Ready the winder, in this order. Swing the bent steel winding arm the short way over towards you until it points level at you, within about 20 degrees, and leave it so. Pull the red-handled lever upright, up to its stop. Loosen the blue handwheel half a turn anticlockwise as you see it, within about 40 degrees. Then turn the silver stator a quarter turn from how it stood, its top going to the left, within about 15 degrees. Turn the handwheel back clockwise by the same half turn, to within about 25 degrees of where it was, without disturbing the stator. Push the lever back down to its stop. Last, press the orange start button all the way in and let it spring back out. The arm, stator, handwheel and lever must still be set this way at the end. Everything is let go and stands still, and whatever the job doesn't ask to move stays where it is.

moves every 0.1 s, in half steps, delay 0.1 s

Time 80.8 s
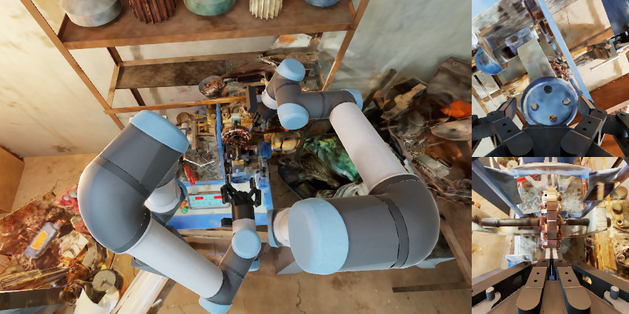C562 R510704388466594497494501600001 L499715346494500600412453495085

R486482500
R492482499
R496480501
R498478500
R500480502
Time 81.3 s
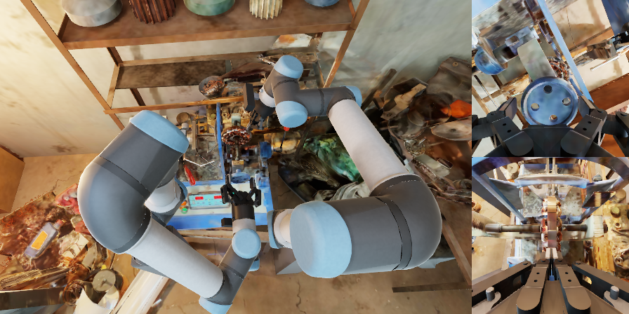C562 R508702388465594497494501600001 L499715346494500600412453495085

R500482500 L502500500
R500482500
R500482500 L504500499
R500482502 L504502501
R500484502 L504502501
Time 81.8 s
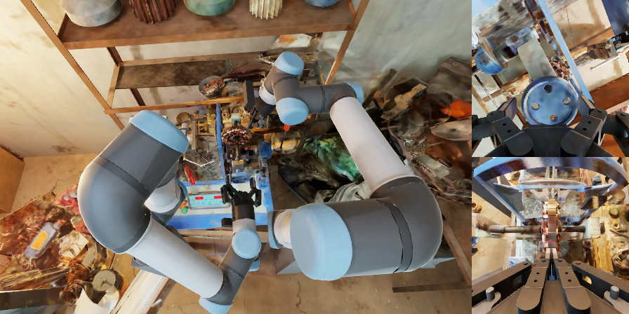C562 R508698388465594497494501600001 L500715346494500600412454495085

R500486502 L506502501
R500488500 L508500499
R500490500 L508500499
R500490500 L508502499
R500492502 L510502498
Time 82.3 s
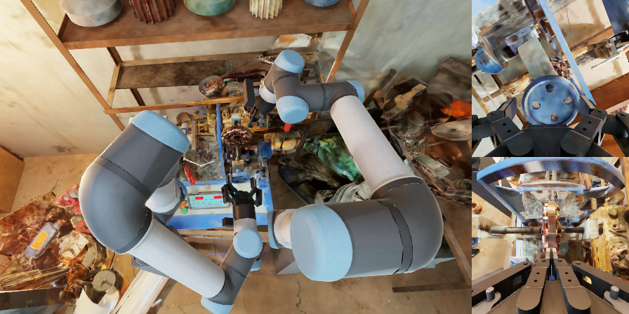C562 R508697388465594497494501600001 L500714347494500600412453494085

R500492502 L510502498
R502494500 L510502498
R502494500 L508502499
L506502499
L504502499
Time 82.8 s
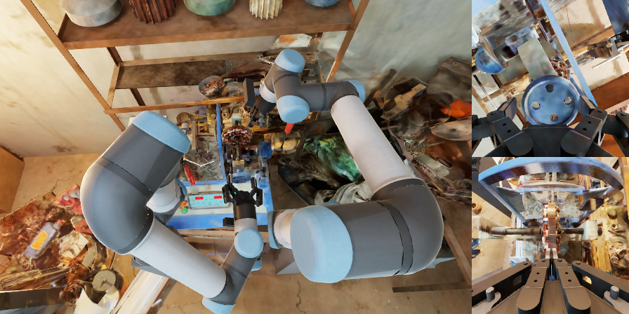C562 R508696388465594497494501600001 L501715347493500600412453494085

L502502498
L500502498
L498502498
L496502499
L496502499
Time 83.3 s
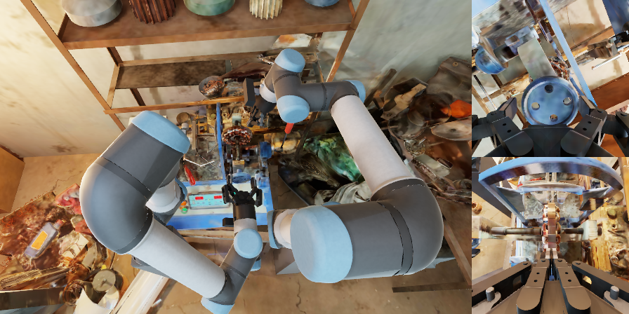C562 R508696388465594497494501600001 L500715346494500600412453494085

L496502499
L496500501
hold
hold
hold
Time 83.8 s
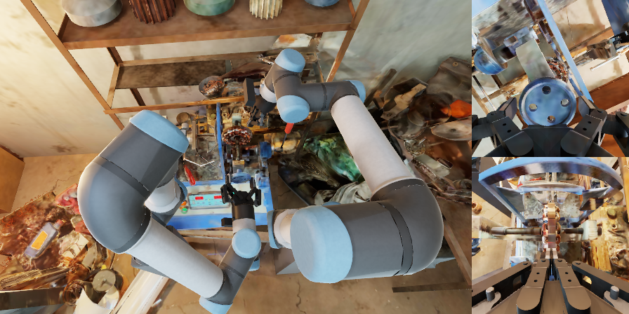C562 R508696388465594498494501600001 L499715347494500600412453495085

hold
R506492501501500504540
R514484500501500508540 L498502498
R522478500502500510540 L500502498500500500488
R526482498502500510537 L500500500500500500488
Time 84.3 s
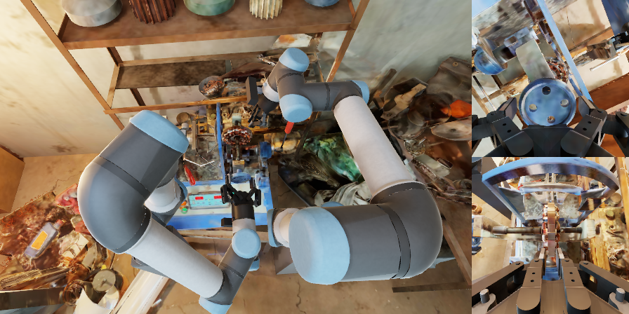C562 R510694388463593498494500600022 L499715346494500600412453495084

R528486497499498508524 L502500500500500500490
R530490497499498508511 L500498498
R530494497499500508500
R530494497501500508500
R530498495499500508500 L500500500499500543500
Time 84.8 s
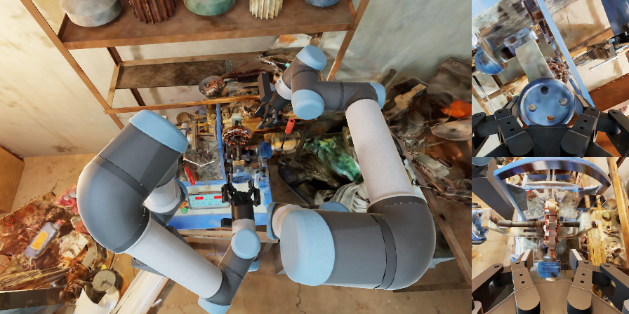C562 R516691388456590498494499600052 L499715346494500600412454495073

R532500495499498508500 L500500500496500584500
R532504495499500508500 L500500500495500616500
R532504495499500508500 L500500500494500614500
R532508495499500508500 L500500500494500614500
R532508495500500510500 L498500500492500615500
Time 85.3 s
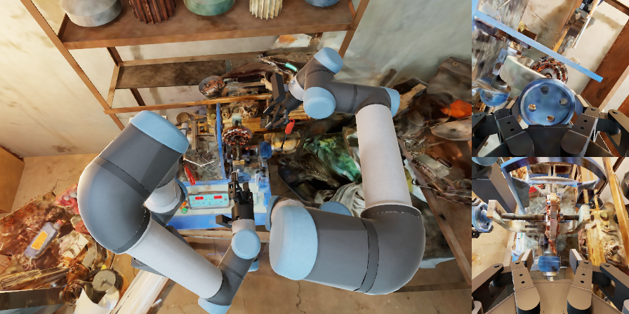C562 R523690388451587499494498600052 L499715346494500600453412497073

R530510495499498508500 L498500500493500617500
R530512495497500509500 L498500500493500617500
R530514495497498509500 L500500500495500616500
R530514497500500510500 L500500500494500614500
R528516497499498508500 L500500500494500614500
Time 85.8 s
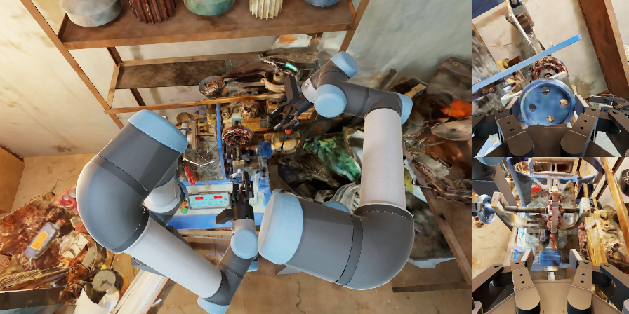C562 R531691387445583498493497600052 L499715346495500600550413503073

R526518498499500508500 L500500498494500610500
R516514497 L500500498496500574500
R514516498499500506500 L500500500497500565500
R514516498499500506500 L500500500497500567500
R518518497499500506500 L500500500496500576500
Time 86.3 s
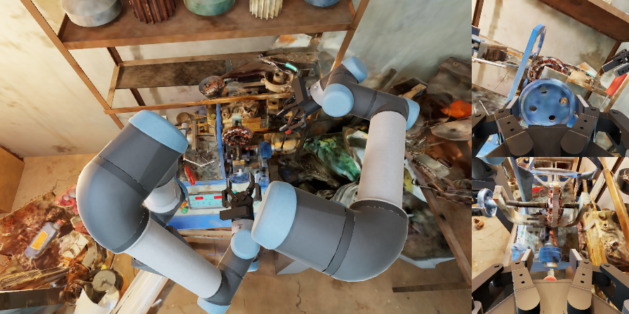C562 R536693387441581499493496600052 L499714346495500600594466505073

R514516498499500506500 L500500500497500569500
R512518498497498507500 L500500500496500563500
R510518498497500507500 L500500500496500563500
R510518498 L500500500496498551500
R508516497499500504500 L500500500498498547500
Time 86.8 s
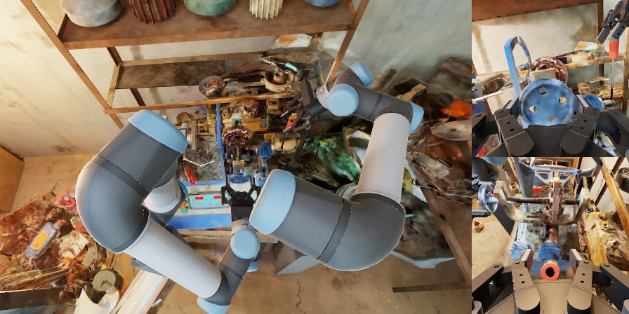C562 R539696387437578498493496600052 L499714346495500600598519505073

R506516499 L500500500499500545500
R506516497499498506500 L500500500499500545500
R504516499 L498500500499500541500
R506514497 L498502500498498537500
R504514497499500504500 L498502500497500533500
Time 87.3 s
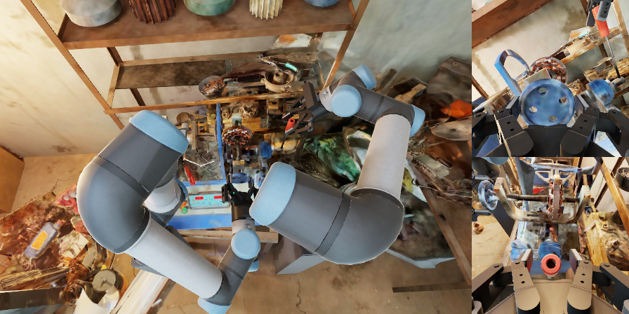C562 R541698387435576498492496600052 L499714346495500600586550505073

R502510498 L500500500499500520500
R500510498 L500500500499500508500
R500510498
R502512498
R502512498498500502500
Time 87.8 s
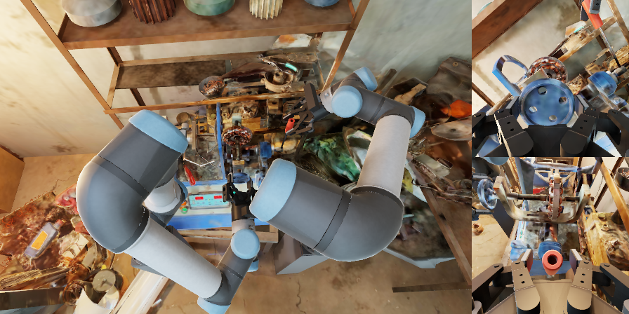C562 R541699388434575498492495600052 L499714346495500600580560504073

R502512498
R502512498499500504500
R500512498
R500512498
R500512498
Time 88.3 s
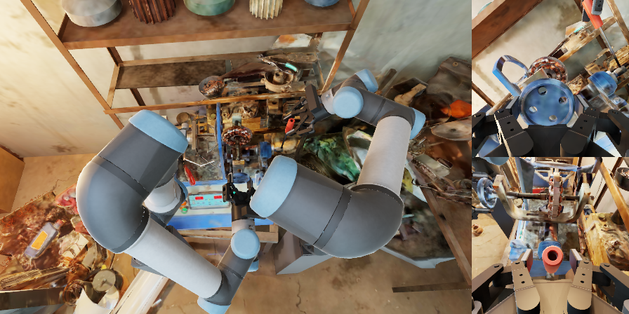C562 R542700388433574499492495600052 L499714346495500600580560504073

R500512498498500502500
R502512498
R502512498499500504500
R500512498
R498510498
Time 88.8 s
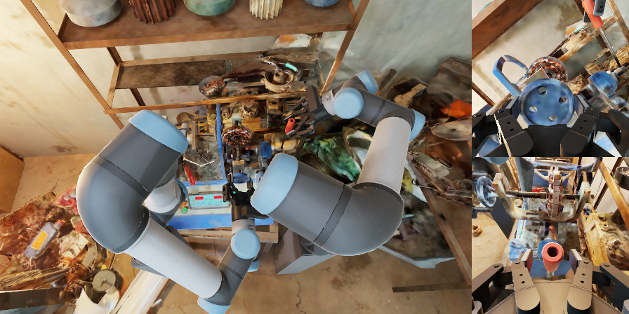C562 R542701388432573499493495600052 L499714346494500600580560504073

R497508496
R499506496
R497506496
hold
hold
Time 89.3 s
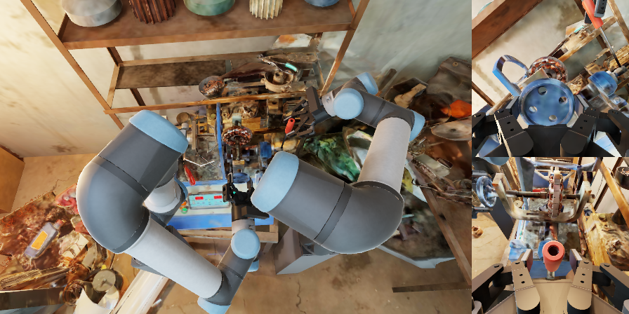C562 R542702388431573498493495600052 L499714346494500600580560504073

hold
hold
L500500498500500500512
L499500496500500500512
L499500484500500500510
L500500474
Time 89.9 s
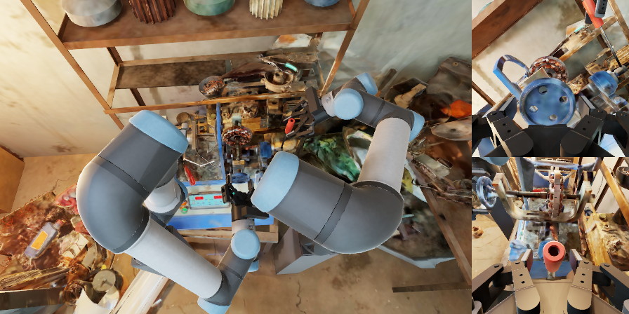C562 R542702387431573498493495600052 L499714346494500600580560505085

L498500466
L498500466
L500500474
L501502480
L498506490
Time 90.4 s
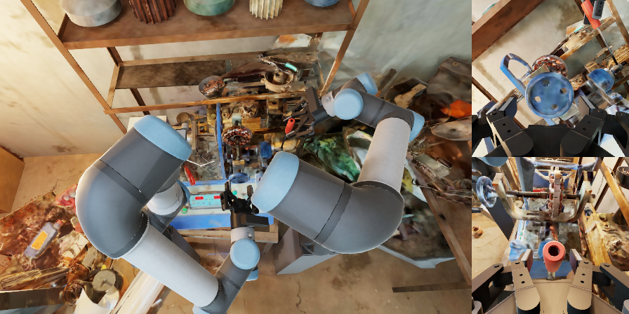C562 R542702387431573498493495600052 L498715340494500600580560505085

L497512492500498502500
R500500500500500500478 L491520497499496504500
R500500500500500500478 L489528496497496507500
R500500500500500500479 L485530496497496507500
R500500500500500500495 L491520497
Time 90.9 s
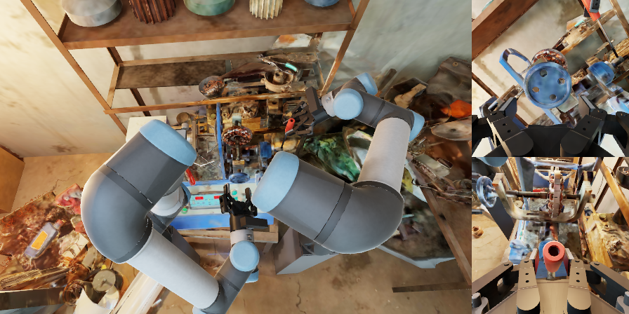C562 R542702387431573498493495600033 L496718338491501600578562506085

R501500504 L489520498499498504500
R501500506498502500500 L488522498497498507500
R499498508496504501500 L483530497497496509500
R499498508 L484530499497494509500
R500496510498504500500 L484530499497496507500
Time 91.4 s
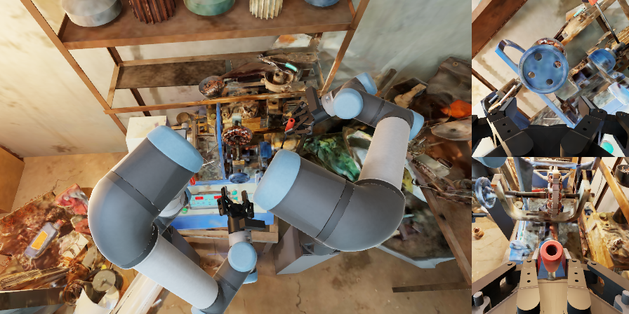C562 R542703388431572498494497600030 L493724338488503599575566508085

R500496510 L484528499497496507500
R499496516494510499500 L483528497497496507500
R497496521492516499500 L483528497497496507500
R498496525488522500500 L482528499497496507500
R498496525488522502500 L482528499497496507500
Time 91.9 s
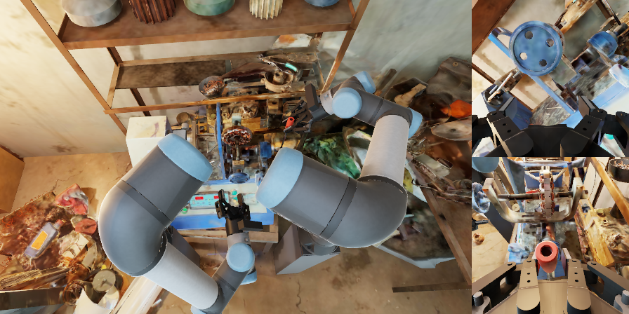C562 R541703390431572499500501600030 L490730337483504599571569509085

R498498523486522502500 L482528499497496507500
R498498525488522502500 L482528499497496507500
R499496516492514501500 L488518500499498506500
R497498517494514501500 L488518500497498507460
R497500519492516501500 L486520498497498507460
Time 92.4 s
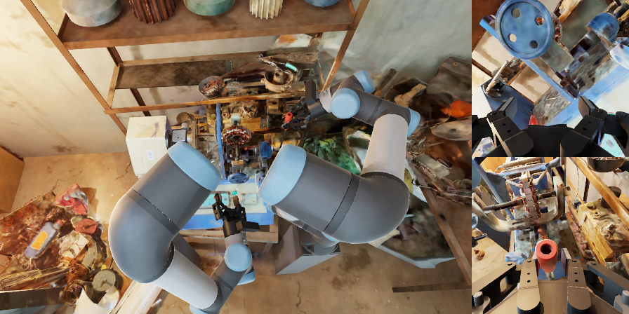C562 R541703395430572503516511598030 L486736337479506598567573510083

R496500523488520502500 L482528499495496507460
R498500523488520504500 L482528499497496507460
R498502523490518504500 L482526499495496507460
R498502523490520504500 L480526499495496507460
R498502523490518502500 L480526499495496507475
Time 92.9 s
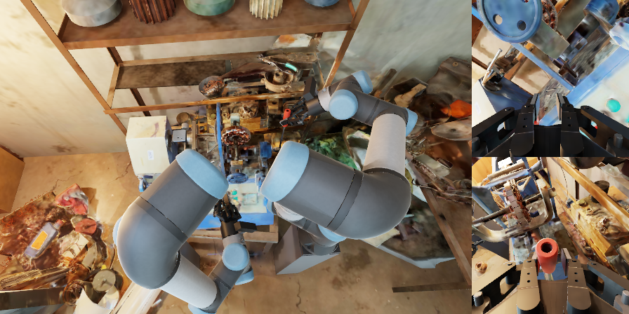C562 R540704399430571507530520593030 L482742337475508597563577510018

R497502521490518502500 L480526499495496507490
R497504521490516504500 L480526499495496507500
R495504521490518504500 L480526499495496507500
R495504521490516504500 L480526499497496507500
R495506521490516504500 L480524499495498507499
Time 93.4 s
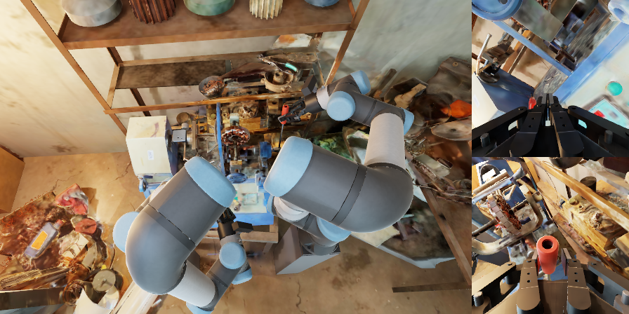C562 R539705404430570511542528587030 L478748337471511595559580509001

R497508521493516505500 L478524500495498509499
R498506523493516505500 L478524500493496509499
R497506521492516503500 L478526500495496509499
R497506521492514503500 L480524499495496507499
R499506520494514503500 L478524502495498507499
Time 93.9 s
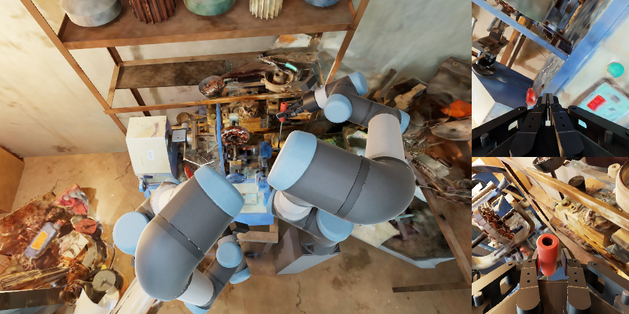C562 R539707408429569515551535579030 L473754336467513593553584507001

R499508520495514505500 L478522500493496507499
R497510519493514505500 L476524500493496507499
R497510519493514505500 L478524500493496507499
R497510519494512503500 L476524502495496507499
R499508518494512503500 L478522502495498507499
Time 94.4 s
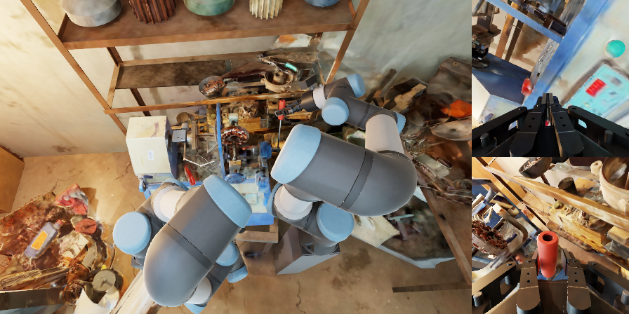C562 R538709412429567519558541571030 L468759336462516591549587505001

R497510519495512505500 L476522500493498507499
R499510516495512505500 L476522500491498508499
R497512517497512505500 L476522500491496510499
R499512516495512505500 L476522500493496509499
R499512518495512505500 L476522500493496509499
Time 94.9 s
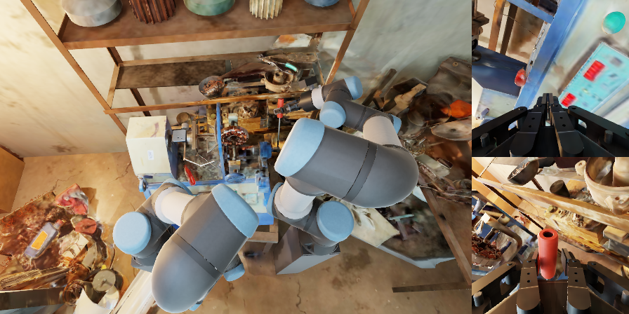C562 R538712416429566523563545564030 L463765336458519589543590501001

R499512518495512505500 L474522502493496507499
R499512516496512503500 L476520502493498507499
R499512516497510505500 L474518502493498507499
R498512514497510505500 L474518500491498508499
R498514514497510505500 L474520500491496508499
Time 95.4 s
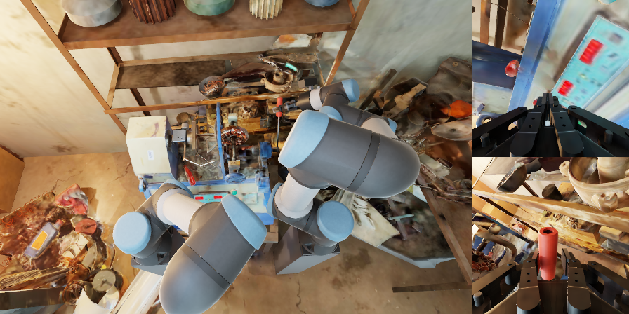C562 R537715420429565527566549556030 L457770336454522586538592496001

R498514514497512505500 L474520500491496510499
R499514516497510505500 L474520500491496510499
R498514514497510505500 L472520501491498510499
R498514514497510505500 L474518500491498508499
R500514512497510505500 L474516500491498508499
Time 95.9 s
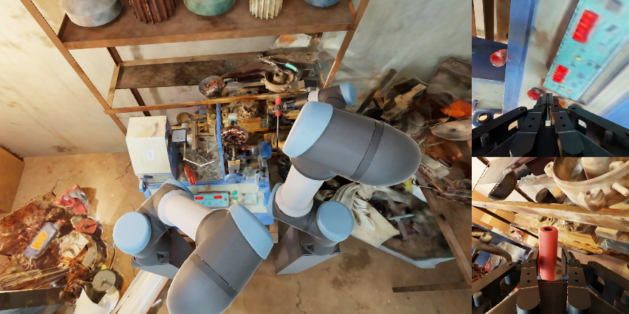C562 R537718423429563531569553549030 L451775335450525583532594491001

R500514512497508505500 L476514500491498508499
R500514510497508505500 L478514502491498508499
R500512510497506505500 L480512501493498507499
R499510508498506502500 L482510501493498505499
R499508508498506502500 L482508501495498505499
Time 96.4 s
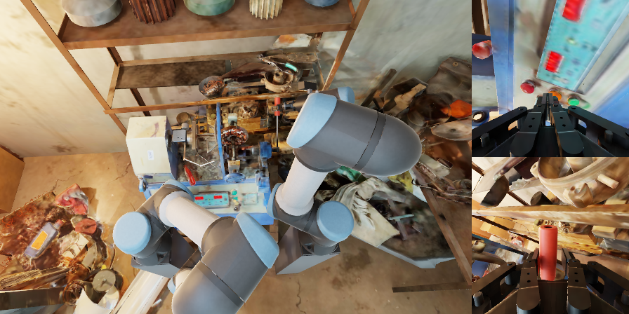C562 R537721425429562534570556544030 L447778335447528580528595485001

R499508508498506502500 L484508501495500505499
R501508506 L486508502495500505499
R501506506498504502500 L486506502495500505499
R501506504 L488504502
R501504504 L490502502
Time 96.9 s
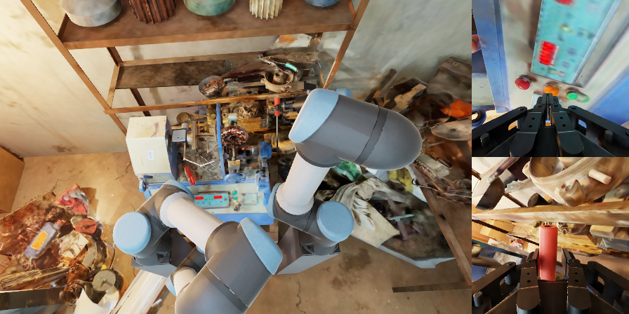C562 R537723427430561536571558540030 L443781335444530577524595481001

R501504504500502502500 L492502501498500502499
R501502504 L492502501
R501504504498504502500 L492502501496500503499
R501504504 L490500504
R501504504 L492500503496500503499
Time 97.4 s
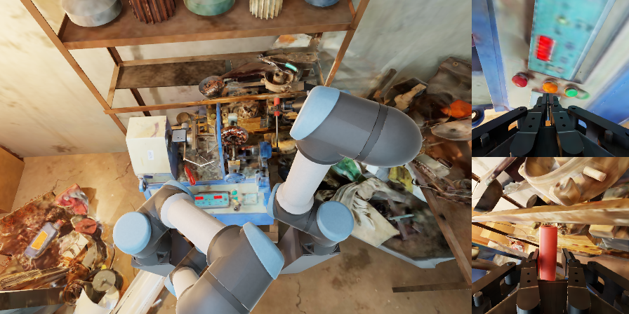C562 R537724427429561537571559539030 L442782334443531577523595479001

R500504502 L492500503
R500502502 L494502501496500503499
R501502504500502502500 L494500501
R501502504 L494500501
R501502504 L494500503498500502499
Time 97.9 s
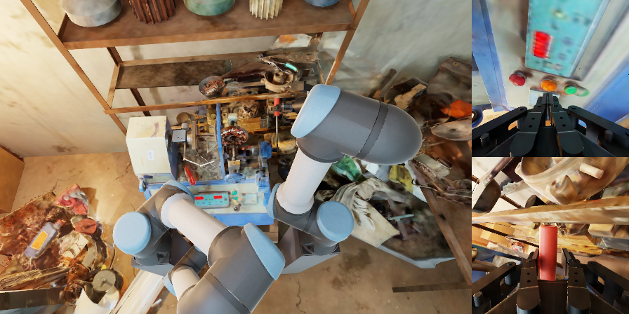C562 R537725428429560537571559538030 L440783334443532575522595477001

R502502502498502500500 L494502501
R502502502 L494500501
R503502504 L494500501498500500499
R501502504500502500500 L494500503
R501502504 L494502503498500502499
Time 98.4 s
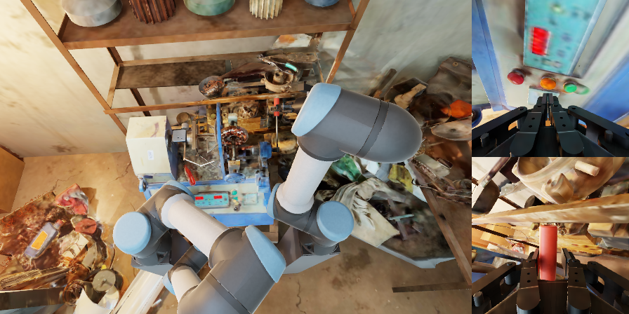C562 R537725428430560538571560537030 L439783334442532575521595475001

R501502504 L494502501
L496500501
hold
hold
hold
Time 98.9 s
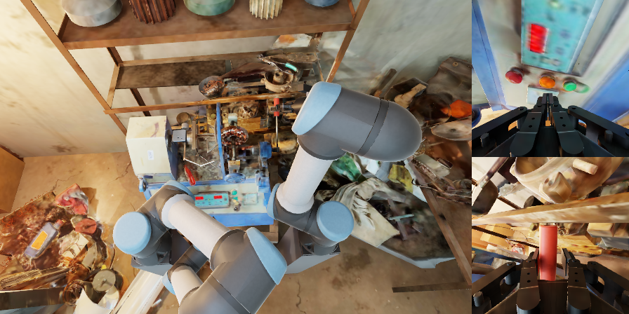C562 R537726428430560538571560536030 L438784334441532574520595475001

hold
R500498500500502502522 L491500510
R498496498500502502522 L485504519
R505488495500500500521 L480508526
R513484492500500500508 L484508525
R513484494 L489506518
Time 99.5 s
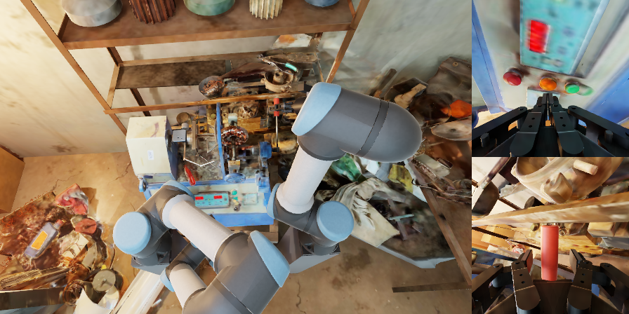C562 R536725428430560538571561536052 L436784337442532574520595475001

R511488494 L492504515
R509488494 L494504513
R513484494 L496502513
R513484494 L497500509
R513484494 L499500506
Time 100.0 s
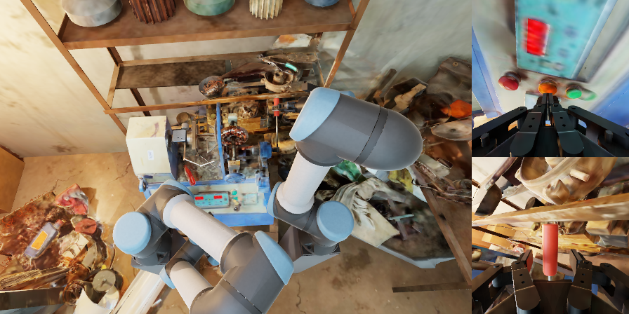C562 R539723426430560538571561535052 L435786340442532574520595475001

R513484494 L499500506
R513484496 L499500506
R512486496 L499502504
R510486498 L499502504
R510486496
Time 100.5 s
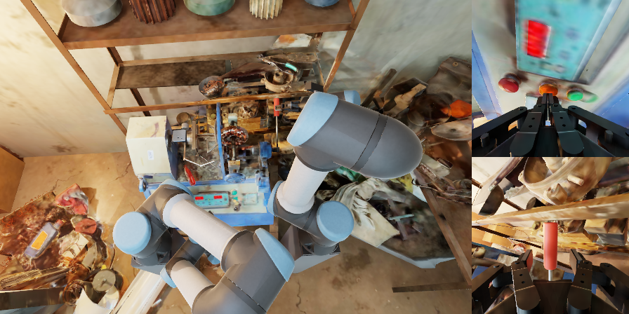C562 R542720425430560538571561535052 L435786341442532574520595475001

R510488498
R510488496
R508490499
R508488499
R506490499
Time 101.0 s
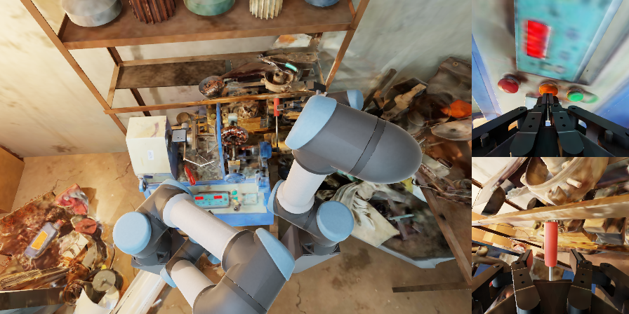C562 R543719424430560538571561535052 L435786341442532575520595475001

R506490499
R506492499
R506492499
R506492499
R506492499
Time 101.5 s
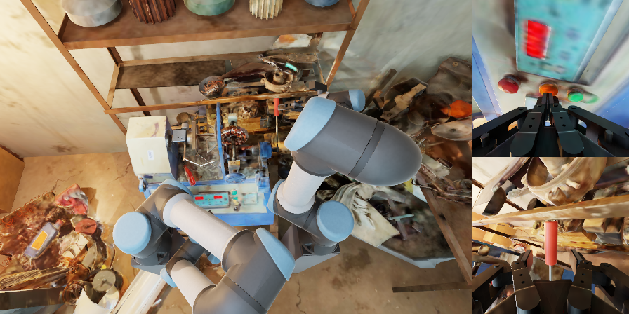C562 R544718423429560538571561535052 L435786342442532575520595475001

R506492499
R506490499
R506490501
R506490501
R506492499
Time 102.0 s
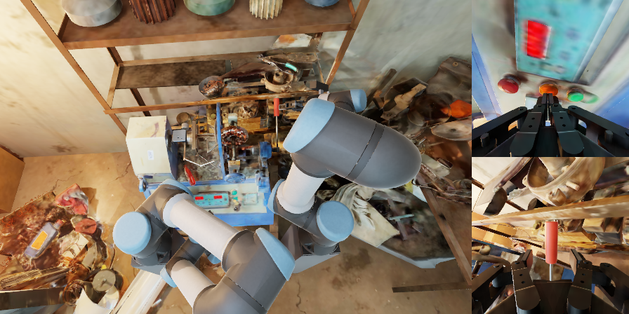C562 R545717423429560538571561535052 L435786342442532575520595475001

R506492499
R504494499
R502496502
R502496502
R502496502
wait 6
